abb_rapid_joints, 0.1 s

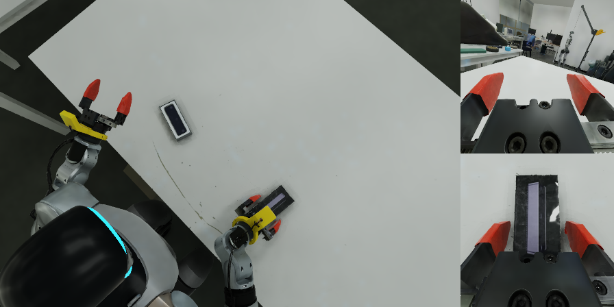R joints -14 -44 32 -34 82 28 -70, 269 -145 17, 73 -9 -68, -12 -99 0, 73. L joints 35 13 33 -49 -44 6 4, 199 304 161, 93 36 12, 32 -92 22, 87. Camera 204 -79 811, 13 13 -98, 71 -71 0
T_ROB_R: MoveAbsJ [-13.6,-43.6,32.2,-34.1,81.6,27.6,-69.7], vmax, fine, tool0;
T_ROB_R: g_MoveTo 72.8;
T_ROB_L: MoveAbsJ [35.3,12.6,32.5,-49.2,-43.9,6.0,3.6], vmax, fine, tool0;
T_ROB_L: g_MoveTo 86.6;

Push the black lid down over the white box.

T_ROB_R: MoveAbsJ [-13.5,-43.1,32.7,-33.2,80.5,27.2,-68.9], vmax, fine, tool0;
T_ROB_R: g_MoveTo 73.7;
